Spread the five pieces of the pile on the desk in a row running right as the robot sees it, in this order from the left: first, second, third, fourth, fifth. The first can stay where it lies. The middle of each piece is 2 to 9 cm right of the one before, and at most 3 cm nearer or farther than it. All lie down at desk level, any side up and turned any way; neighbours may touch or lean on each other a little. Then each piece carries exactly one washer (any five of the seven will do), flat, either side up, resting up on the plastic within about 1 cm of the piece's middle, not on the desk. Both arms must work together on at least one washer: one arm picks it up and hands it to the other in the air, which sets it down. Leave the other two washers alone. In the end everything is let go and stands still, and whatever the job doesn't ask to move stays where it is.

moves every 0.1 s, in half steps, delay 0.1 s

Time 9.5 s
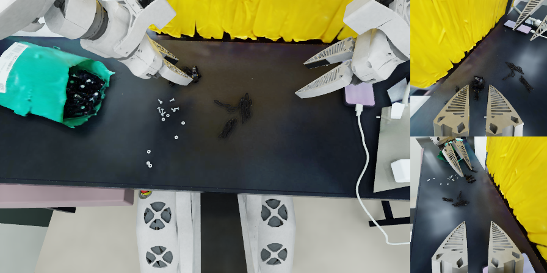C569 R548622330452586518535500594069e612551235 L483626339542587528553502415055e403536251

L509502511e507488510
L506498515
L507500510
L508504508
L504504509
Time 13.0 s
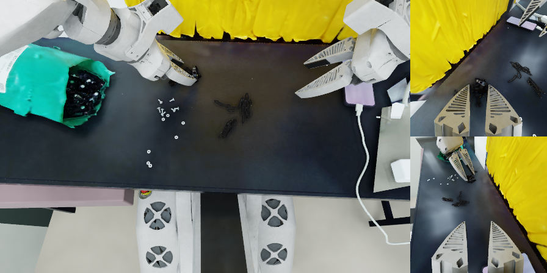C569 R548622330452586518535500594069e612551235 L485632342542586528552502414049e406536253

L500500500500500500494
L500500500500500500494
L500500500500500500494
L500500500500500500494
L500500500500500500494
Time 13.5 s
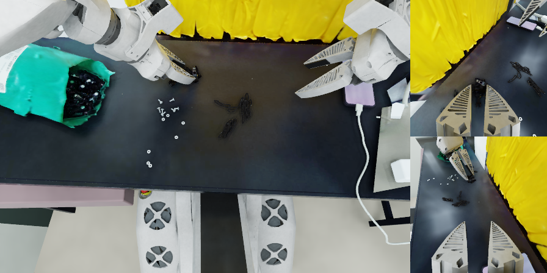C569 R548622330452586518535500594069e612551235 L485632342542586528552502414040e406536253

L500500500500500500495
L500500500500500500495
L500500500500500500507
hold
hold
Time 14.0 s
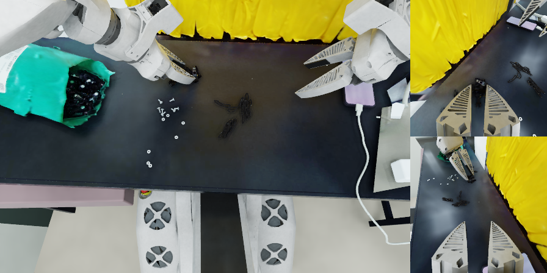C569 R548622330452586518535500594069e612551235 L485632342542586528552502414039e406536253

hold
L500484500
L500468500
L527460508
L556460513
L550470511
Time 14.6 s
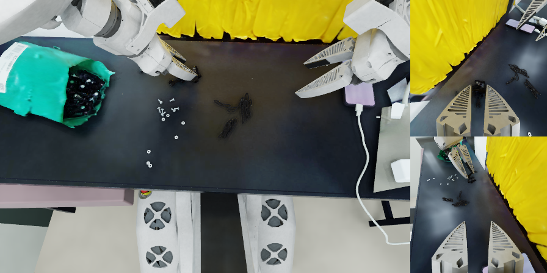C569 R548622330452586518535500594069e612551235 L488627343541587528552503414039e407535254

L545492509499502498500
L543508510
L545512509
L539508509
L529506507
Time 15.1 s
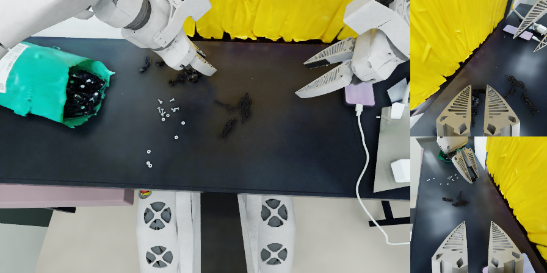C569 R548622330452586518535500594069e612551235 L499627344542586527551502414039e415535259

L520508507e513492510
L513510505e509492507
L509504507
L511504504
L512506502
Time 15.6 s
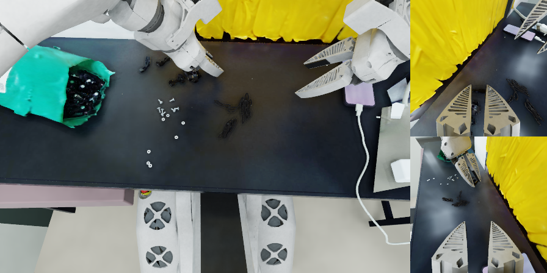C569 R548622330452586518535500594069e612551235 L502630345542586527551502414039e418535261

L510508502
L506510499
L502510499
L500508500
L500504500
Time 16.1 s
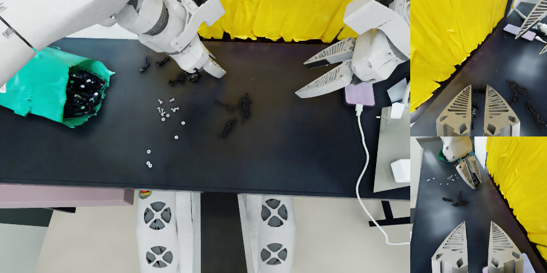C569 R548622330452586518535500594069e612551235 L504631346543586527551502414039e419536261

hold
hold
L500502500500502500514
L500502500500502500511
L500498500500500500507
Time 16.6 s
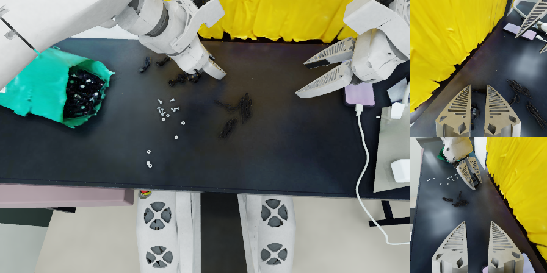C569 R548622330452586518535500594069e612551235 L504632345543586527551502414046e420536261

L501496502
hold
hold
L496484500
L491470499
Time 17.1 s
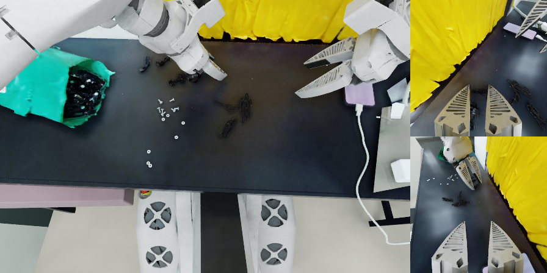C569 R548622330452586518535500594069e612551235 L504631345542586527551502414049e419535261

L464456492499504498500
L438448483499508498500
L426468486500506500495
L438494488501502502495
L453508488500502500494
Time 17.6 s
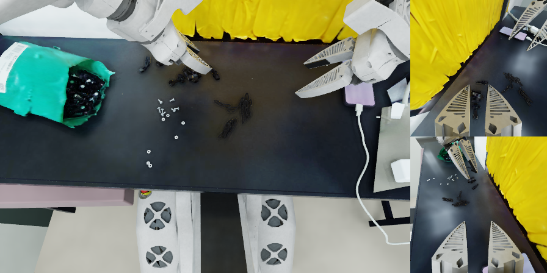C569 R548622330452586518535500594069e612551235 L493622343544586526547502412046e410530258

L463510485500502500494
L476508489498502501494
L483512490
L484514494
L481516497
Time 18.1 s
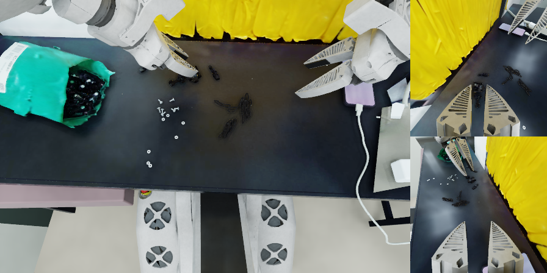C569 R548622330452586518535500594069e612551235 L486623342544586525546502411038e405530255

L486516493
L486516493
L486516493
L491512493
L493512494
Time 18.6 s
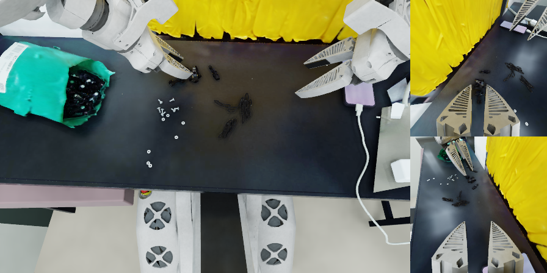C569 R548622330452586518535500594069e612551235 L484625341544586525546502411038e404530254

L493512494
L493510494
L493510494
L496508495
L496508495
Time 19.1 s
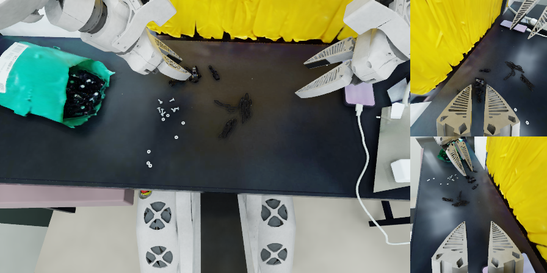C569 R548622330452586518535500594069e612551235 L483626341544586525546502411038e403530253

L496506495
L496506495
L498504496
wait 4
L502504499500504500500
L501510497500508500500
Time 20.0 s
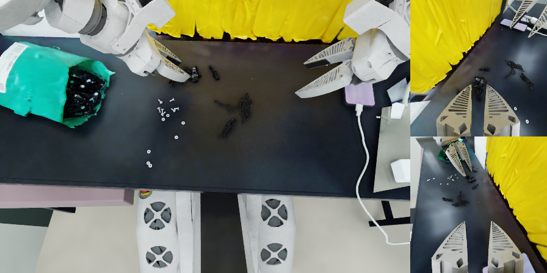C569 R548622330452586518535500594069e612551235 L483627340544586524546502411038e403531253

L499506503502506499500
L499504507
L498508505500502500500
L498510501
L501506502
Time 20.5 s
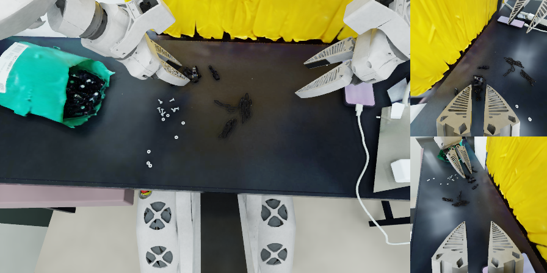C569 R548622330452586518535500594069e612551235 L483630339545586522542502409038e404531253

L502506504
L502506504
L501506502
L501504502
L499504503
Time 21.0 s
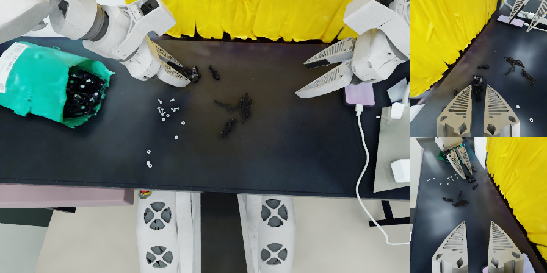C569 R548622330452586518535500594069e612551235 L483631339546586522541502409038e404531254

L500504504
L500504504
L501504502
hold
L501502502
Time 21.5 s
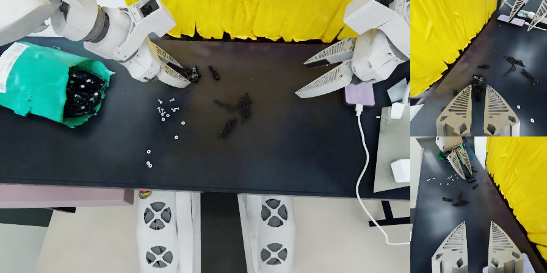C569 R548622330452586518535500594069e612551235 L483632339545586522542501409038e404532254

L502502504
L502504504
L499504503
hold
L500504500
L500504500
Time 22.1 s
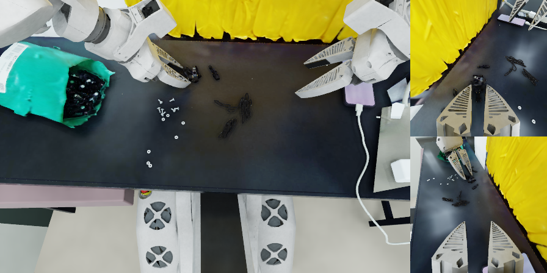C569 R548622330452586518535500594069e612551235 L483632340545586522542502409038e405532254

hold
L499504503
L499504503
hold
hold
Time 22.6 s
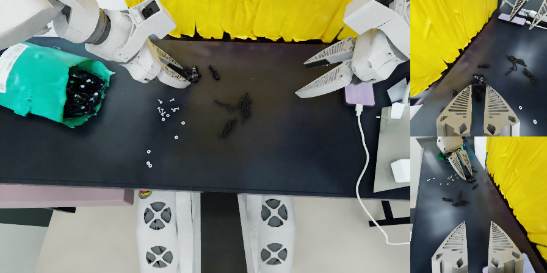C569 R548622330452586518535500594069e612551235 L483633340545586523542502409038e405532254

hold
L499498498
L499496498
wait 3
L498498501500500500495
L498498501500500500495
L500498500500500500494
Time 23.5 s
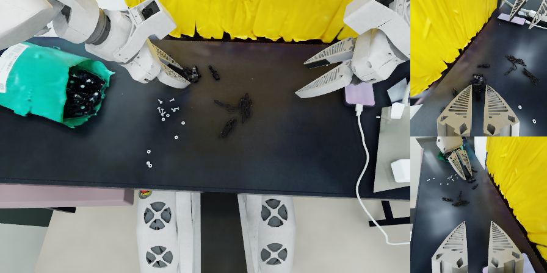C569 R548622330452586518535500594069e612551235 L483633340545586522542502409035e405532254

L500498500500500500494
L500498500500500500494
L500500500500500500494
L500500500500500500494
L500498500500500500494
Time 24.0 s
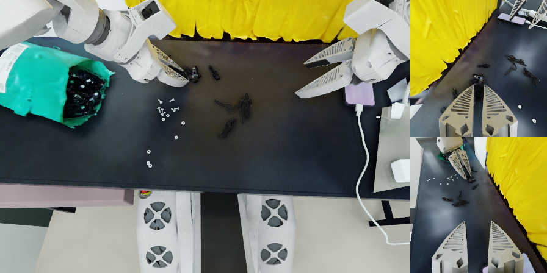C569 R548622330452586518535500594069e612551235 L483633340545586522542502409025e405532254

L501500502500500500494
L501500502500500500495
L500500500500500500507
hold
hold
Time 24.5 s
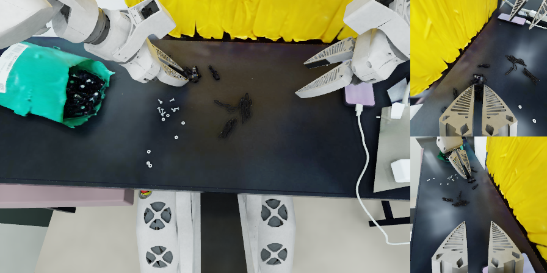C569 R548622330452586518535500594069e612551235 L482633340545586523542502409024e405532254

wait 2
L502484499
L502470499
L527460506500498500500
L551460513500496500500
L552468510
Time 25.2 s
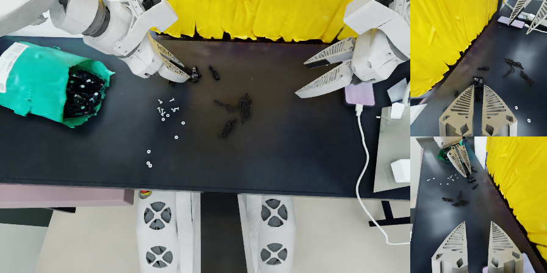C569 R548622330452586518535500594069e612551235 L485628340544587523543502410024e405531255

L557486510501496497500
L565502513
L573512508500496500500
L575512507498494501500
L577512508
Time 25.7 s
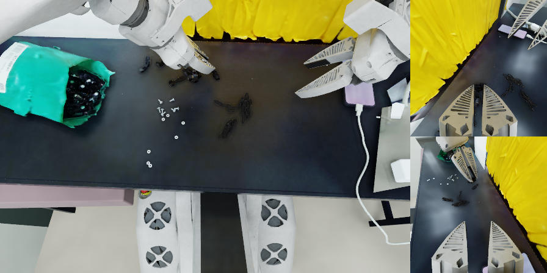C569 R548622330452586518535500594069e612551235 L500626344544586525546503411024e415532260

L576512509499496498500
L568508512500496500500
L558508508500496500500
L547506508
L536506508500496500500
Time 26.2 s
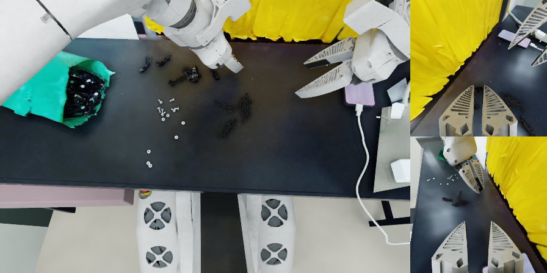C569 R548622330452586518535500594069e612551235 L516629346543586526549502413024e428534264

L527504508
L522506506
L513510505
L509510507
L509510505
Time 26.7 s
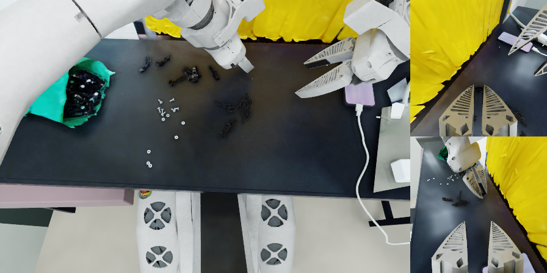C569 R548622330452586518535500594069e612551235 L522630347543586526550501413024e434535266

L508510503
L506510504
L503512503
L501512502e501494502
L498510501e499494503
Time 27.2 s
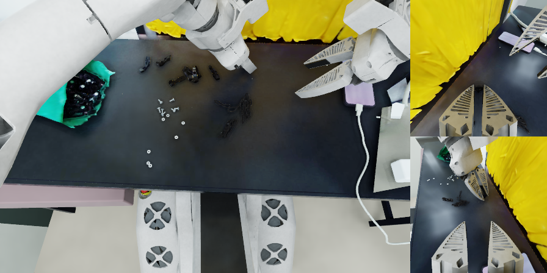C569 R548622330452586518535500594069e612551235 L524632347543586526550501413024e436535266

L496500506
L500500500
L500500500
hold
hold
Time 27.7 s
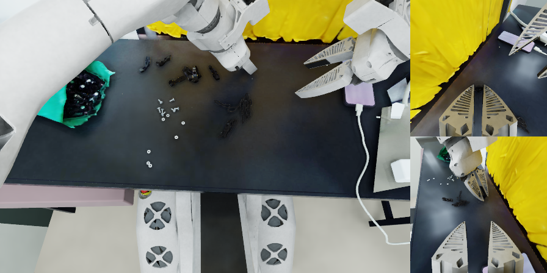C569 R548622330452586518535500594069e612551235 L524632347543586527550502413024e436535266

hold
L500502500500500500514
L498502501500500500511
L498502501500500500506
hold
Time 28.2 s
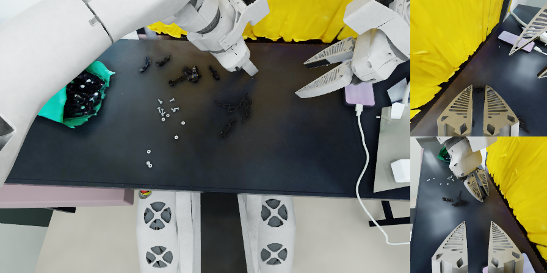C569 R548622330452586518535500594069e612551235 L524632347543586527550502413034e436535266

hold
hold
L493486499
L488472498
L467458495500516500519
L447450494500532500519
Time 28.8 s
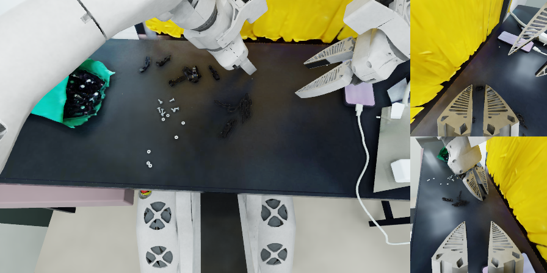C569 R548622330452586518535500594069e612551235 L522630345543587525548501412038e434534266

L429444507503536501511
L428438509504536498500
L423454507504530498500
L420470506504526500500
L446486506503516501500
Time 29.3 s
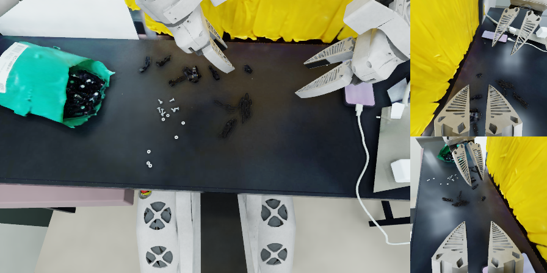C569 R548622330452586518535500594069e612551235 L505620343550586510517501402051e423523266

L459506505
L462524499
L458532494
L467528495
L475520498
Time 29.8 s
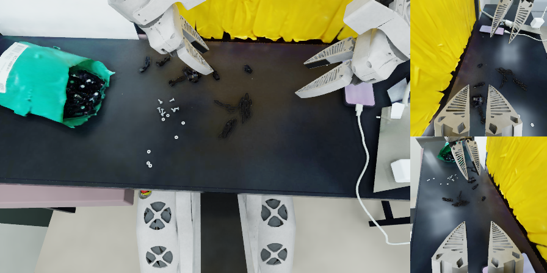C569 R548622330452586518535500594069e612551235 L497623343550586509515502401051e419522265

L479516496
L483514496
L485514496e496492500
L488512497e498492501
L488500507
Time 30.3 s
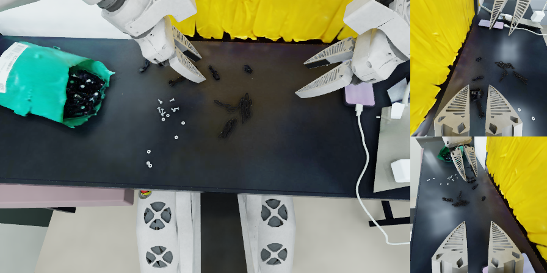C569 R548622330452586518535500594069e612551235 L492627341550586508515501401051e418523264

L492500506
L493502503
L492504501
L493508499
L495506498
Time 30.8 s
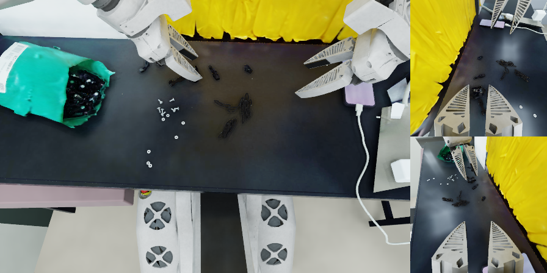C569 R548622330452586518535500594069e612551235 L490628342550586509515502401051e417523264

L496504500
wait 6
L500504500
L500508500500498500500
L501510497
L501510497
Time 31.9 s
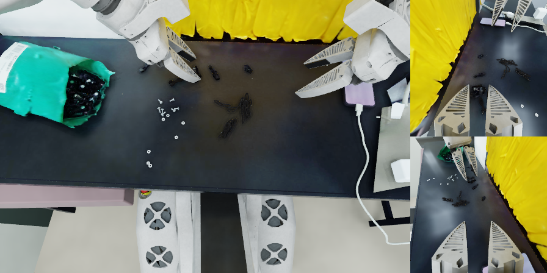C569 R548622330452586518535500594069e612551235 L490629342550586510516502401051e417523263

L503510497
L504510498
L506510498
L504510498
L504508498
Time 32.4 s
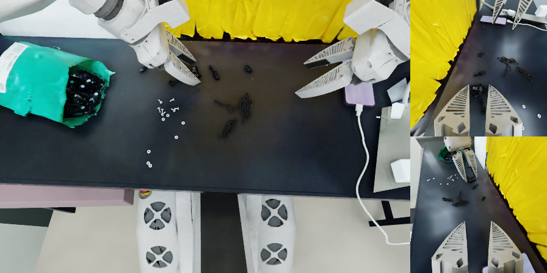C569 R548622330452586518535500594069e612551235 L490632342550586510516502401051e417525263

L504506498
L502506499
L502504499
hold
hold
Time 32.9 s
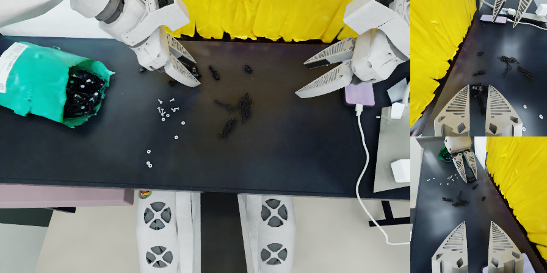C569 R548622330452586518535500594069e612551235 L490633342550586510516502401051e418525263

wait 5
L500500500500498500495
L500500500500498500495
L500498500500498500494
L500498500500498500494
L499498503500500500494
L499498503500500500494
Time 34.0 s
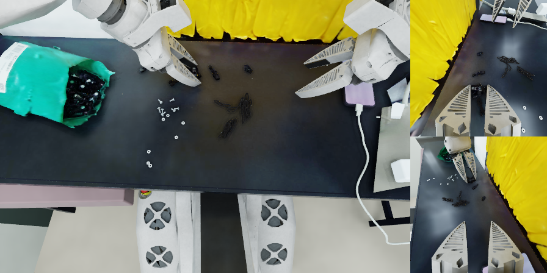C569 R548622330452586518535500594069e612551235 L490633341549586510516502401043e417525263

L499498503500500500494
L500498500500500500494
L500500500500500500494
L500500500500500500495
L500498500500500500495
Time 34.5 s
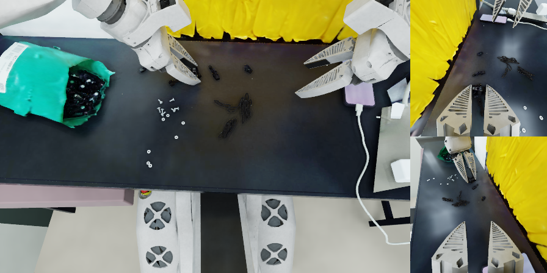C569 R548622330452586518535500594069e612551235 L490633342549586510516502401038e418525263

L500500500500500500507
L500500500
hold
hold
L501486502
L501474502
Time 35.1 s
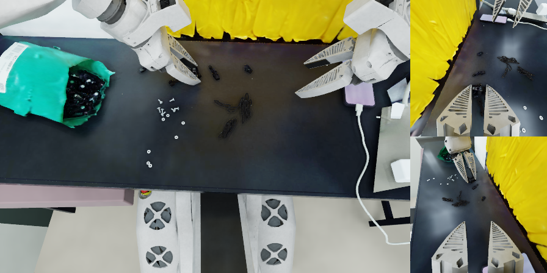C569 R548622330452586518535500594069e612551235 L490633342549586510516502401038e418525263

L482460514
L465454526500498500500
L460476535
L466500532502496499500
L477512523
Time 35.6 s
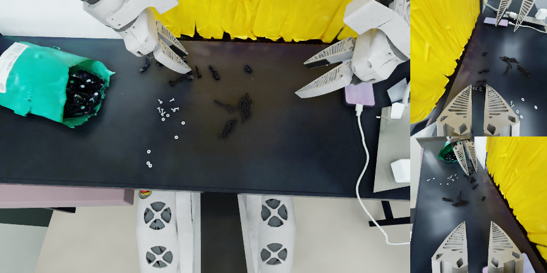C569 R548622330452586518535500594069e612551235 L484627346549587510518502402038e418522264

L482514514
L489512509
L493514505
L496516502
L497516499
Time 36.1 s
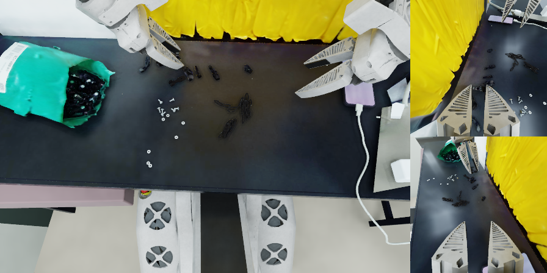C569 R548622330452586518535500594069e612551235 L480629350549586512519502402038e421522265

L498516496
L498516496
L498512496e511494506
L500510496e511492506
L503498507
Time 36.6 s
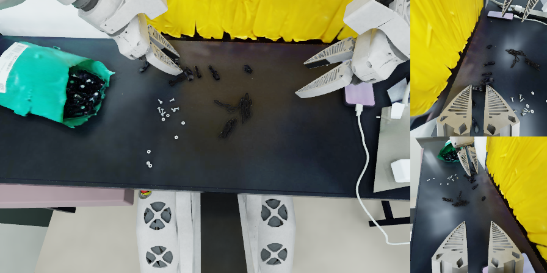C569 R548622330452586518535500594069e612551235 L479633349549587510518501402038e424523266

L502498506
hold
hold
hold
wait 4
L502500499500500500514
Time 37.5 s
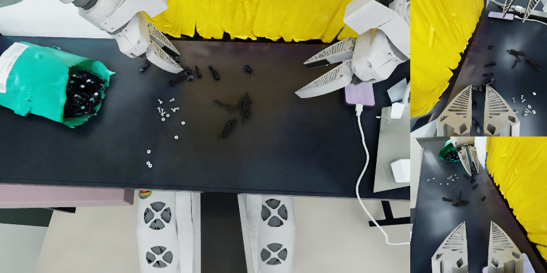C569 R548622330452586518535500594069e612551235 L479633350549586511518502402038e425522267

L500500500500500500511
L500500500500500500507
hold
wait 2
L502488499
L503476497
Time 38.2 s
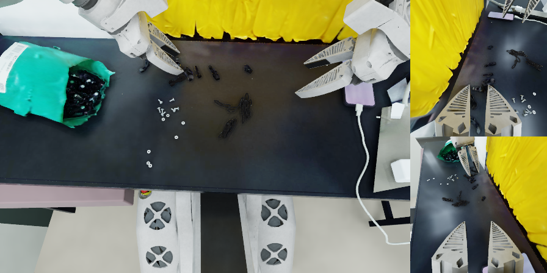C569 R548622330452586518535500594069e612551235 L480632350549586511518502402047e423522266

L518466486500486500500
L531464476498472501500
L521482473498478501506
L505500482498488501506
L503510488497492499500
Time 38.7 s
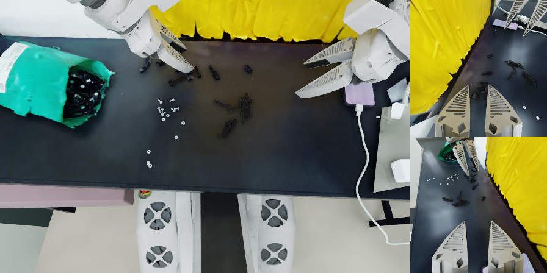C569 R548622330452586518535500594069e612551235 L485626347548586517531502405051e414520262

L505508491497494499500
L505508491500494500500
L504504494
L503506492498496501500
L503506497498494501500
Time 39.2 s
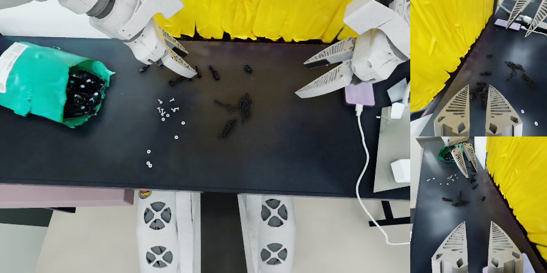C569 R548622330452586518535500594069e612551235 L486627345547586519535501406052e412521261

L506504498
L505502496
hold
hold
hold
